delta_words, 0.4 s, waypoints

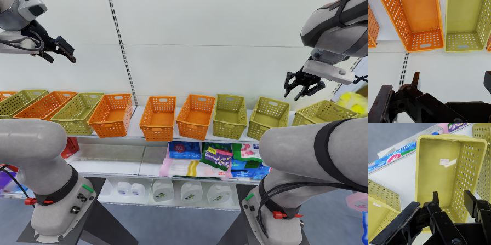R 461 357 557, -11 99 13, -90 -15 40, 40. L -469 227 600, 3 87 49, -100 1 5, 88. Camera 622, 0 68 74, 100 0 0

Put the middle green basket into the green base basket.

R right 24 down 33 away 4 tipnear 6 cw 6 tipleft 4 close 1
